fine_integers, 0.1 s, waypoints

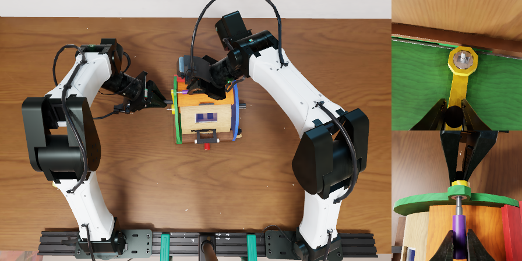R 391 48 155, -5 69 -72, 100 7 0, 10. L 386 133 88, -7 -73 -68, 99 6 -16, 13. Camera 63 34 786, 32 0 -95, 1 -100 0
39096,4812,15462,-17020,-18289,-6871,1006,38644,13319,8821,16575,18835,-8905,1251

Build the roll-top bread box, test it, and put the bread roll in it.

39018,5247,15390,-17010,-18270,-6921,0,38626,13315,8831,16597,18848,-8729,0
